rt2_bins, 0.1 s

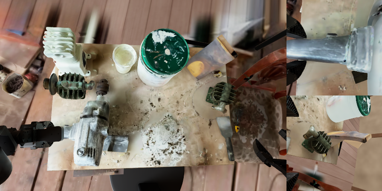R 258 -322 234, 77 25 -59, 29 -96 -3, 105. L 263 497 33, 0 -10 -99, -100 -6 0, 48. Camera 288 199 859, 17 -12 -98, -1 -99 12

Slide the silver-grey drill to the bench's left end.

0 128 128 128 128 128 128 0 124 127 128 129 128 133 237
